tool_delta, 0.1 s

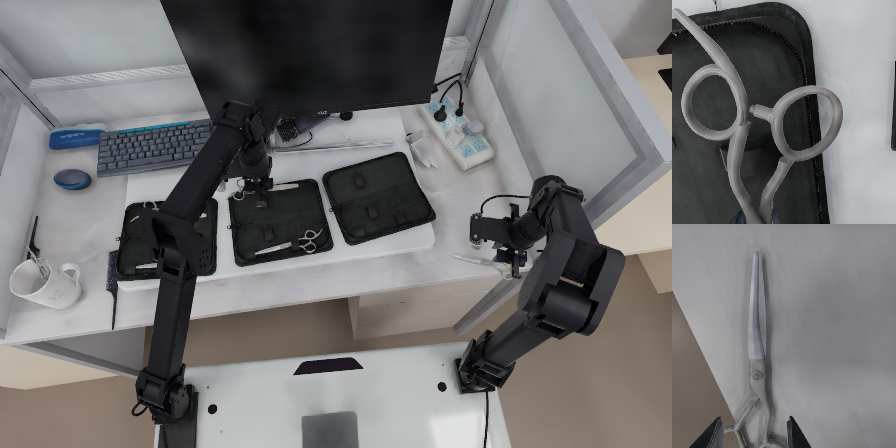R 357 861 365, -17 99 2, 20 1 98, 31. L -178 798 506, -3 100 4, -11 -4 99, 11. Camera 917, -1 89 46, 100 1 0

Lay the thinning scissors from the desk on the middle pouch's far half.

R500500500500500500499 L476496515502501494489
